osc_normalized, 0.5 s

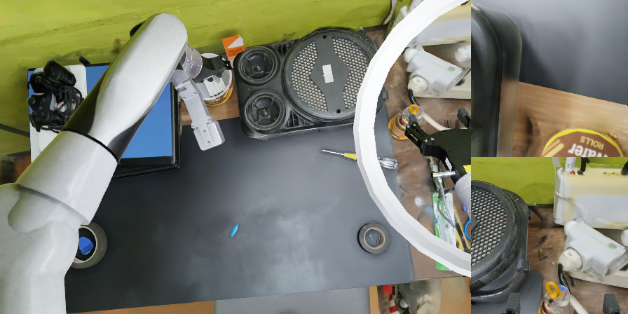R 462 -239 193, 80 10 -60, 12 -99 -1, 69. L 601 157 65, 21 -15 -97, -31 93 -21, 13. Camera 301 0 856, 15 13 -98, 1 -99 -13

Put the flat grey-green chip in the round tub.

[0.000, 0.000, 0.000, 0.000, 0.000, 0.000, -1.00, 0.003, 0.001, -0.075, -0.005, -0.005, 0.000, 0.18]
